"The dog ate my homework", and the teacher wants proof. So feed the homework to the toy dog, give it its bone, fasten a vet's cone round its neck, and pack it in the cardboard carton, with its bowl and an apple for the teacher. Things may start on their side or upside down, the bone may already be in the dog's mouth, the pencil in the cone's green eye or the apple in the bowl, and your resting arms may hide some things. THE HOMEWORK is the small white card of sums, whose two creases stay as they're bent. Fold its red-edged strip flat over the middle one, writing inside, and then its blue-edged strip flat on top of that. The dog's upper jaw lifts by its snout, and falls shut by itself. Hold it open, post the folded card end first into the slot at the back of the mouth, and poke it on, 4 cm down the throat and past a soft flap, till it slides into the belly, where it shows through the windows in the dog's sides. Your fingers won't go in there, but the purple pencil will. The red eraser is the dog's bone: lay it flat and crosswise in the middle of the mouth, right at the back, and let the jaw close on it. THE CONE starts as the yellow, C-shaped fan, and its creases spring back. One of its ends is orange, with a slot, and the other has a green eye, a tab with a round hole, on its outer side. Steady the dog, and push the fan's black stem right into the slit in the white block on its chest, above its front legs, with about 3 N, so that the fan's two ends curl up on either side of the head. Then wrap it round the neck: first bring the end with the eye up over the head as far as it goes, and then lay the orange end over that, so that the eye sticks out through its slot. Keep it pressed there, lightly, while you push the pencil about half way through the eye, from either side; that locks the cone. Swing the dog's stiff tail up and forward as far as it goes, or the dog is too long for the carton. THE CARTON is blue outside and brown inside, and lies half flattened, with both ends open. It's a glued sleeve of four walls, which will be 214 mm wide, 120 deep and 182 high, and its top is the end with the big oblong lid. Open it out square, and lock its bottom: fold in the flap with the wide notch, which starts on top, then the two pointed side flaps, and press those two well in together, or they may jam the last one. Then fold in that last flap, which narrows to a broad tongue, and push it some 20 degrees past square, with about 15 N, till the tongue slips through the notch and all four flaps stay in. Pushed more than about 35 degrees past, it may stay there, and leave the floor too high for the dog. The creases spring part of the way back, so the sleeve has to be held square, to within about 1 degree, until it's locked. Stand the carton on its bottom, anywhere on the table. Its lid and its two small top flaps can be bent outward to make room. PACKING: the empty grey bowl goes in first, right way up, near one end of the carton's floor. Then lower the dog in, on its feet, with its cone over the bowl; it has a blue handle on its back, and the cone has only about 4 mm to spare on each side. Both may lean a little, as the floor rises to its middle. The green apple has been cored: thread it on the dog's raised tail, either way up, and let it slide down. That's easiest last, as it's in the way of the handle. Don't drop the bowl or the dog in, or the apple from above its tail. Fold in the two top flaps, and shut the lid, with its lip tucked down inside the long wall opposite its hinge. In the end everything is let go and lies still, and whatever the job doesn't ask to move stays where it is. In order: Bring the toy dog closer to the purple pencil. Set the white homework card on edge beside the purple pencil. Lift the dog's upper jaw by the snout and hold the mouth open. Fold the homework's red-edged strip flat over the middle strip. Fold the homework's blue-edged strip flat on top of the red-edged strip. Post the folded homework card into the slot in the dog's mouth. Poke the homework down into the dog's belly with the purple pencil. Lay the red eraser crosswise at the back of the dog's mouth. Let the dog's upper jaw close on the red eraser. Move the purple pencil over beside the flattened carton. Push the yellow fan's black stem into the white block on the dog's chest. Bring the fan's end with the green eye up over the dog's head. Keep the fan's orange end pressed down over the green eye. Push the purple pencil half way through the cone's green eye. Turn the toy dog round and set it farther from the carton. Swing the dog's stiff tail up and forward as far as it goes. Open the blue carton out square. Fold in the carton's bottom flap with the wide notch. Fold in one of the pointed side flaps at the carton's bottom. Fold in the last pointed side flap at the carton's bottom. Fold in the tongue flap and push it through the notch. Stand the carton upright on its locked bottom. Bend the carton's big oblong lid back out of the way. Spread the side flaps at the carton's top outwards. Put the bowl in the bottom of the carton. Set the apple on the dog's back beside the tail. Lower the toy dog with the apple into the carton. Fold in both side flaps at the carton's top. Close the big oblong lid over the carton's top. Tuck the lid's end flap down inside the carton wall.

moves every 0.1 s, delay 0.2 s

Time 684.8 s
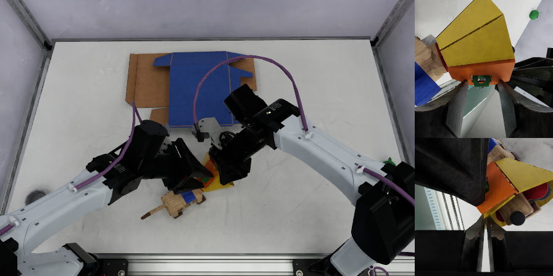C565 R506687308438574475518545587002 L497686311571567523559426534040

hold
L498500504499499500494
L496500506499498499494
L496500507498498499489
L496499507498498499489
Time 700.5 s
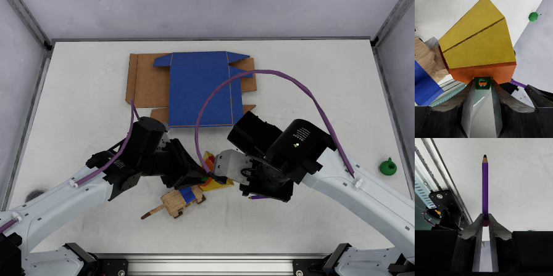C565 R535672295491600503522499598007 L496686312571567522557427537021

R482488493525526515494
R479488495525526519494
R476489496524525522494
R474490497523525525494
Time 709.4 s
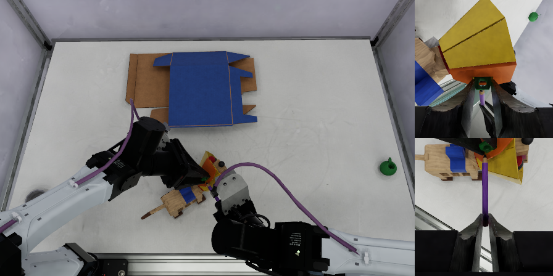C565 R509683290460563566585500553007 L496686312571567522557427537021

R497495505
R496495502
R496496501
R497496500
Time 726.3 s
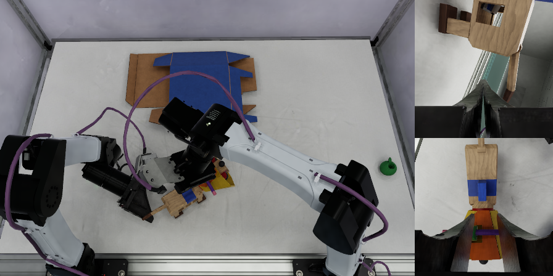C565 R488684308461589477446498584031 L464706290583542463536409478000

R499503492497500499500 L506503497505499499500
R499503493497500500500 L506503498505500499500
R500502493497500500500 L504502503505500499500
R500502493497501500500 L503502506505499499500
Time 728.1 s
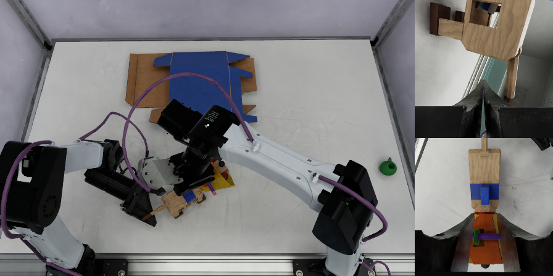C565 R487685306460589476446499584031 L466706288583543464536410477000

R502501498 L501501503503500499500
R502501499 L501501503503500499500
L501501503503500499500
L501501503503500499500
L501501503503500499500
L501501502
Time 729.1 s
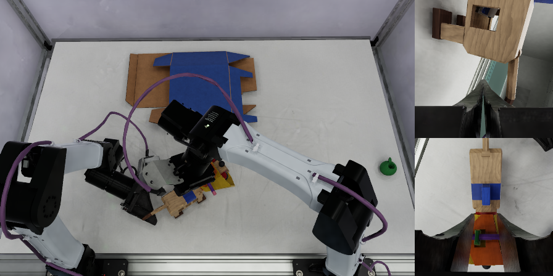C565 R488685306461589475446500584020 L466707289583543465536410475000

hold
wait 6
R499499501500500500532
R499499501500500500532
R499499501500500500527
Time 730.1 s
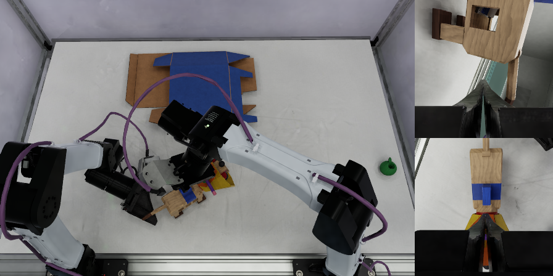C565 R488685306461589475446500584002 L466707289583543465536410475000

hold
hold
hold
hold
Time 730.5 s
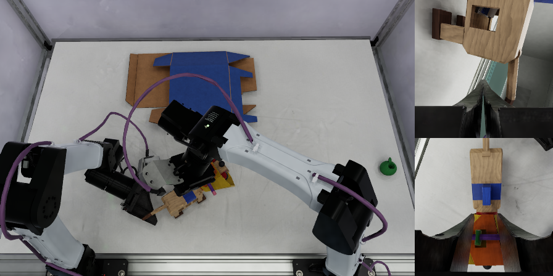C565 R488685306461589475446500584031 L466707289583543465536410475000

R499502500
R498505499501500501500
R497510498
R496515497502499500500
R495517495
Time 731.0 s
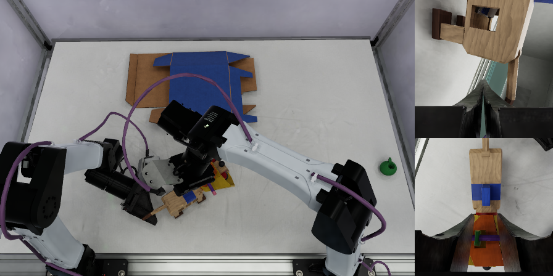C565 R487686306461589475446500584031 L466707289583543465536410475000

R494516496
R495515498
R497514500
R498515500
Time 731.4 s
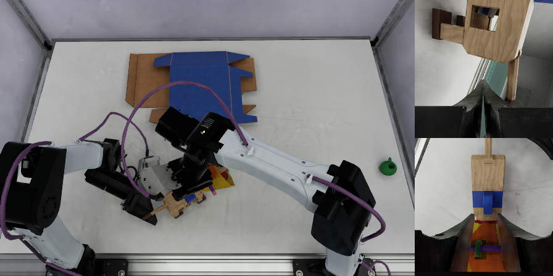C565 R486689304461588474444500583031 L466707289583543465536410475000

R498515499
R497515498
R498514498
R500511499
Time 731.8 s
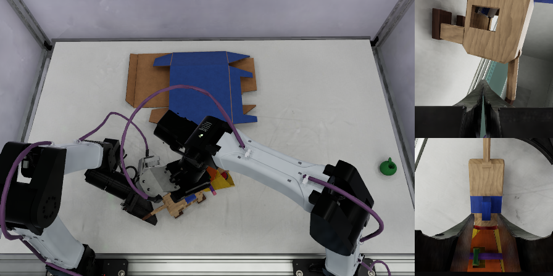C565 R485691304460588475444499583031 L466707289583543465536410475000

R501509500
R502508501
R502507501
R503507501
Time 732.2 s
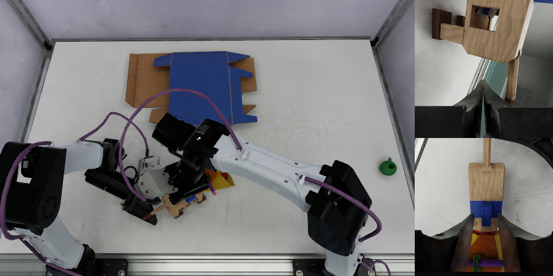C565 R484692304460588474444499583031 L466707289583543465536410475000

R503507501
R503508501
R503507501
R503507501
R503507501
R503507501
R503507501
R503507501
R502505501
R501503501
hold
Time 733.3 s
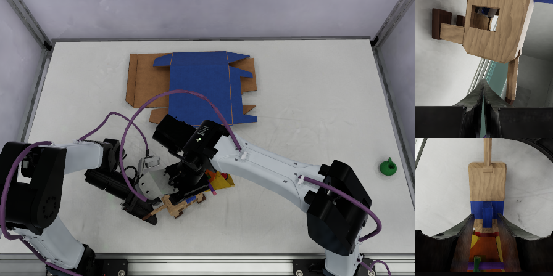C565 R484693303461588475445500584031 L466707289583543465536410475000

hold
hold
hold
R501500501500500500468
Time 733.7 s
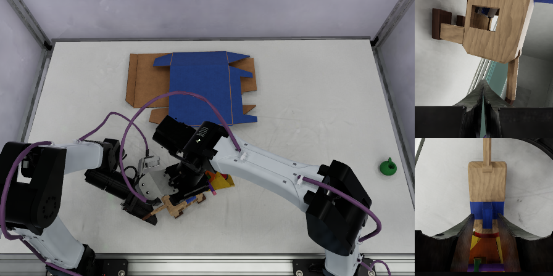C565 R484694304461589475445499584031 L466707289583543465536410475000

R501499501500500500468
R500499500500500500480
R501499500499500500489
R501499500499500500489
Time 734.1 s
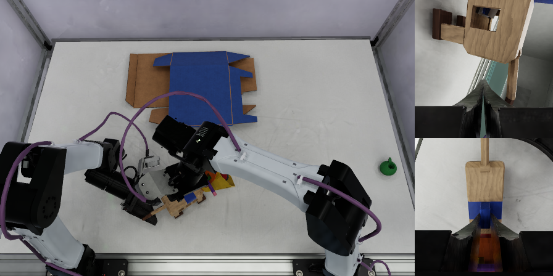C565 R484694304461589476446499584011 L466707289583543465536410475000

R501499499499500500489
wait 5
L498493499
L496485498
L495478498
L495474497
L496473499
L497472501
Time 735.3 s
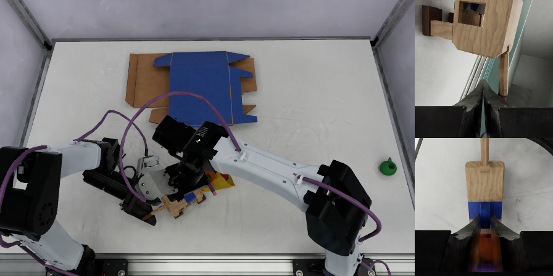C565 R484694304461589476446499584012 L466703288583543465535410473000

L498471503
L500471504
L503471505
L506472506
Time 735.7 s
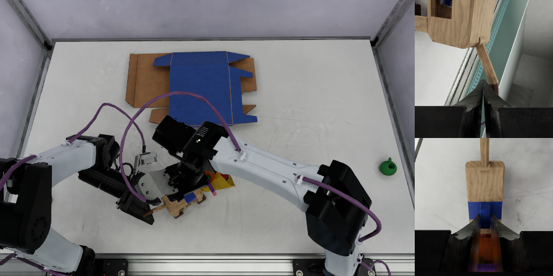C565 R484694304461589476446499584012 L466697288583543465534410473000

L511474508497499502500
L515476510497499501500
L518479512496499501500
L519482514496498500500
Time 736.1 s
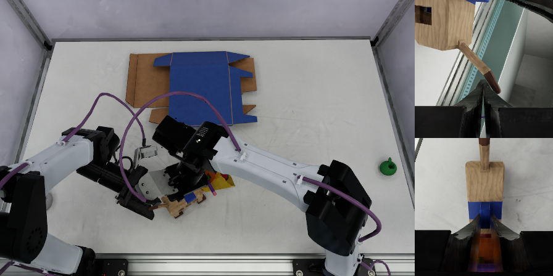C565 R484694304461589476446499584012 L467691290583544465535411471000

L515486513497497500500
L515490514498497499500
L515493515499497499500
L516494517
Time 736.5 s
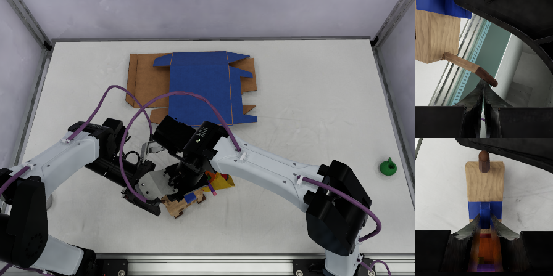C565 R484694304461589476446499584012 L471687291582544464536411474000

L514495517
L513496517501498498500
L512497517
L513499517
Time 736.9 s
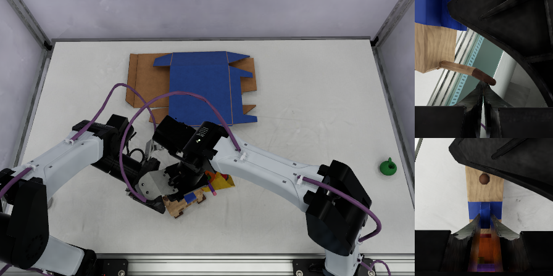C565 R484694304461589476446499584012 L474686293582544464537411475000

L514499517
L511499516
L509499514
L507499513
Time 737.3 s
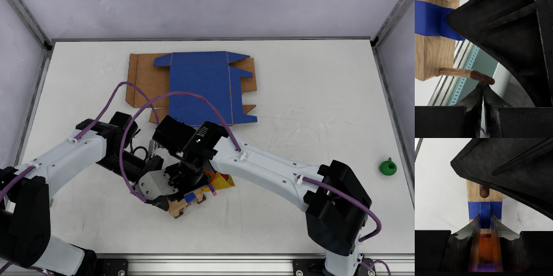C565 R484694304461589476446499584012 L476686294582544464537410475000

L506499512
L505499512
L505499511
L505499511
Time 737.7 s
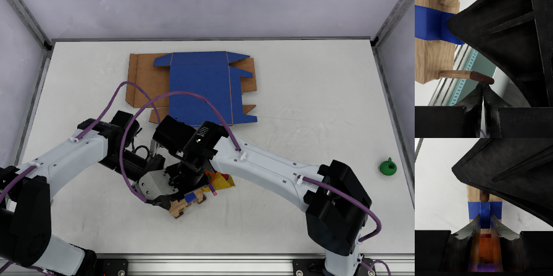C565 R484694304461589476446499584012 L477686294582544464537410476000

L505499511
L505499511
L508499512
L510500511502501499500
L508500508
L505500505
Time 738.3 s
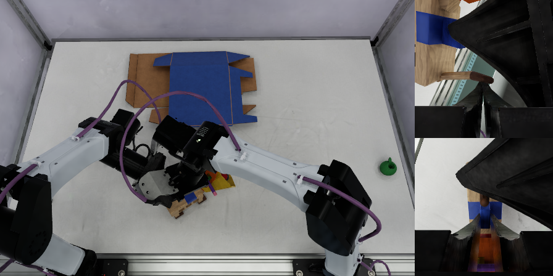C565 R484694304461589476446499584012 L478686296583544464537410476000

L503500505
L503500505
L503500505
L503500505
L503500505
L503500505
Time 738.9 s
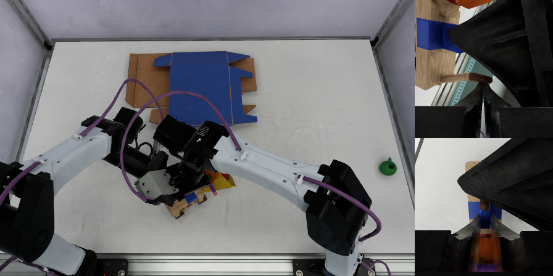C565 R484694304461589475446500584012 L479686296582544464537410475000

L503500505
L503500505
L491498511502500499528
L478497517502500499528
L470496522502500499524
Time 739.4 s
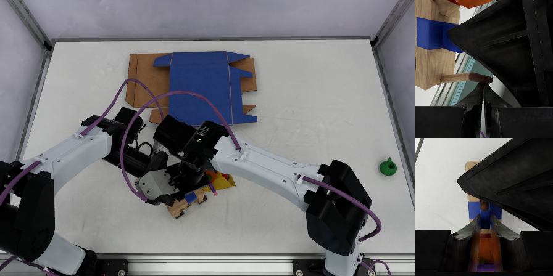C565 R485694304461589475446500584012 L479686296582544463537410476003

L465496521
R500488500 L468497513
R500477500 L472498508499504501500
R499471500501503501490 L476500506501505502500
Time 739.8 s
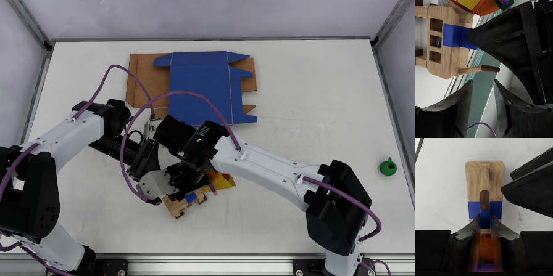C565 R485694304461589475446500584012 L473685306585542468535410474028

R499468500501505501490 L478501506503505503500
R500475499502510502490 L480502505509506503500
R502480498502513501490 L482503505514507503500
R503483498503519502490 L483504506519507503500
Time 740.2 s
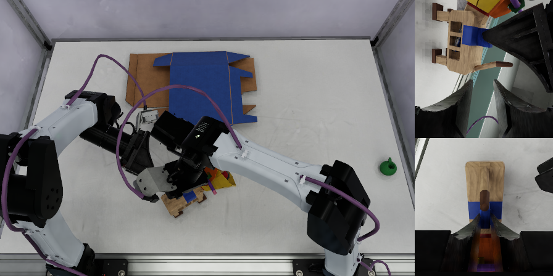C565 R484690304462589475448502585012 L468684311585542468533410471028

R505484499504524502490 L484505508523507503500
R504483502506527503490 L484504512528507503500
R502481506507530504490 L484503516532508502500
R499481509509531504490 L484503517534508502500
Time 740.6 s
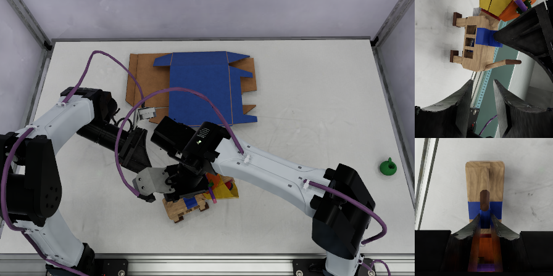C565 R486690300462589477462508592012 L466686314584545470531415457028

R499483510509532504490 L484505518533507502500
R499484510509532504490 L483506518533507503500
R499484511509533505490 L483507517533506503500
R499483512509533505490 L483509515532506503500
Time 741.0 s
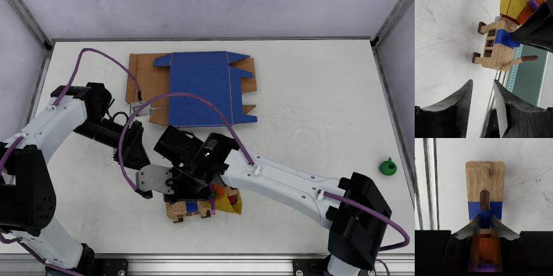C565 R487690298459590488487508599012 L464685319584551480526431433028

R499482513510533505490 L483510514531506503500
R498482513510533505490 L484510516531506503500
R499482513511534505490 L484510517532506503500
R499483514511534505490 L484509518532506503500
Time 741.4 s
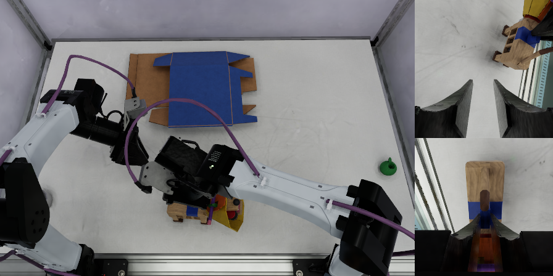C565 R488690296460592499514507599012 L462685324584554491521452415028

R500483514511535505490 L484509518533506503500
R500482515511535505490 L484508519533506503500
R501482515511535506490 L484508519533505503500
R501482515511535506490 L485507520533505502500
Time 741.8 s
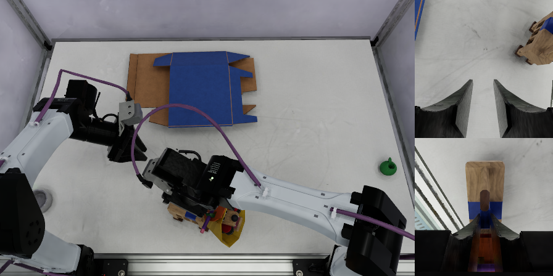C565 R489691294464593511540505591012 L460687328584554501516477404028

R503482515512535505490 L486506520533505502500
R503482515512535505490 L487504520533505501500
R505482515512535504490 L488503520533506500500
R507482515511535503490 L489501520534506499500
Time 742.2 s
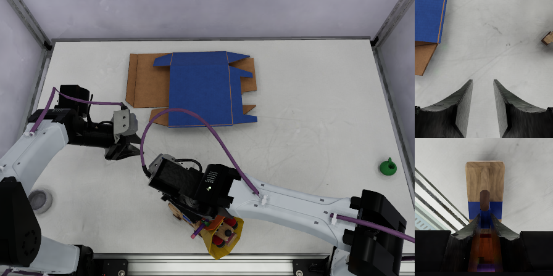C565 R489691293469593521564504577012 L457689333584553512511505401028

R507482516511535502490 L489500521534506499500
R506482516512535502490 L490499520534506499500
R504481517512535502490 L491497520535506499500
R503484517513534501490 L491497520535506499500
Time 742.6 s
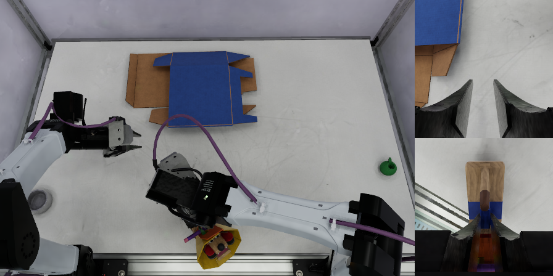C565 R490691291478593528583502556012 L454691338586547521506531405028

R505488517512534500490 L490498519535506499500
R507490517512534499490 L490498520535506499500
R509489517512534499490 L490500519534506499500
R509488517512533498490 L491504517530505499500
